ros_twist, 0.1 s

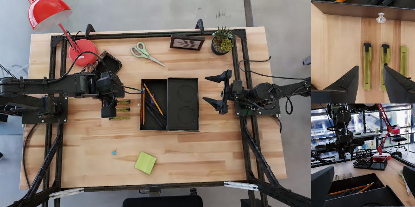R 32 -223 203, 24 97 4, 96 -24 -11, 80. L 30 144 105, 0 -36 -93, -100 -1 0, 26. Camera -155 -13 970, 17 -1 -98, -4 -100 0

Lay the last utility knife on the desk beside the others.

finished: true
